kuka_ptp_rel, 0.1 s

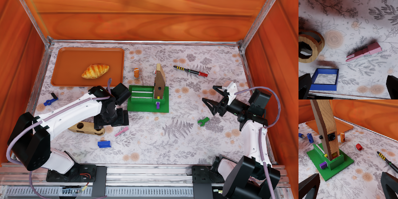R joints -23 61 34 -13 -68 -38, 288 -266 212, 65 72 -25, 74 -67 0, 77. L joints -42 85 60 -63 0 -49, 191 139 102, 2 -3 -100, 12 -99 3, 88. Camera -146 5 957, 48 -2 -88, 0 -100 3

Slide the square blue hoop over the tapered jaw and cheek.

R: GRIP(77.6)
L: PTP_REL {A1 2.20, A2 0.10, A3 0.07, A4 -2.32, A5 1.85, A6 2.16}
L: GRIP(88.1)
